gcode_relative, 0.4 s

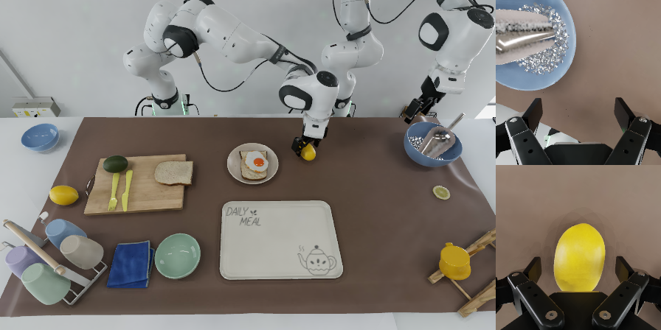R 360 201 29, -1 0 -100, 50 -86 -1, 88. L 366 547 208, 1 0 -100, 50 -87 0, 84. Camera 1065 -56 889, -59 2 -80, 2 100 1

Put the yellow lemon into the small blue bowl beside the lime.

T1 G91 G1 X0.0 Y-0.4 Z-0.1
T2 G91 G1 X0.0 Y0.0 Z0.0 A0.0 B0.0 C0.0 S84.5
